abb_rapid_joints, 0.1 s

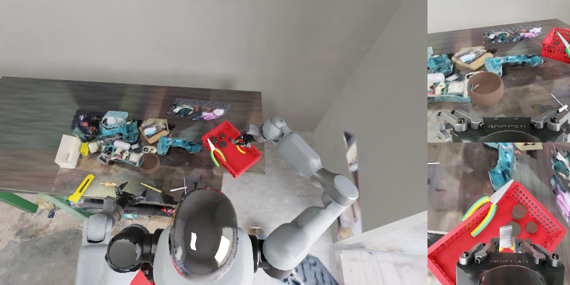R joints 3 44 -45 86 18 -27 -56, 578 -120 169, 25 48 -84, 97 -5 26, 21. L joints 128 -73 -75 -137 -28 31 30, 306 343 170, 80 -19 -56, -25 -97 -2, 102. Camera -96 -12 1297, 51 1 -86, 6 -100 3
T_ROB_R: MoveAbsJ [2.9,44.0,-45.1,85.7,17.6,-26.8,-56.4], vmax, fine, tool0;
T_ROB_R: g_MoveTo 21.0;
T_ROB_L: MoveAbsJ [128.1,-72.5,-74.6,-137.1,-27.7,30.7,30.0], vmax, fine, tool0;
T_ROB_L: g_MoveTo 101.8;

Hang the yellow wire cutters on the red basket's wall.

T_ROB_R: MoveAbsJ [0.7,43.9,-41.6,82.8,22.8,-31.2,-53.6], vmax, fine, tool0;
T_ROB_R: g_MoveTo 0.0;
